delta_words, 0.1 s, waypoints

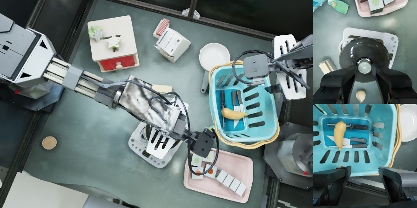R 312 526 197, -1 100 8, -9 -9 99, 46. L 27 588 59, 2 100 -1, -46 0 -89, 25. Camera 719, 1 97 23, 100 -1 0

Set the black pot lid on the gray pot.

R right 0 tipaway 0 open 1 L left 4 down 8 away 2 tipleft 1 close 25
